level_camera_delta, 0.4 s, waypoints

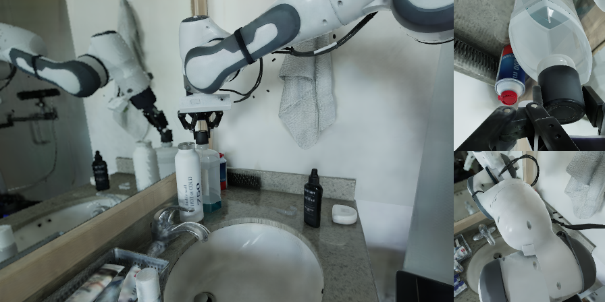R -87 144 784, -5 90 44, -99 2 -15, 43. Camera 402, -1 25 97, 100 3 0

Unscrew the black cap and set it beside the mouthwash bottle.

R501512487497454502490
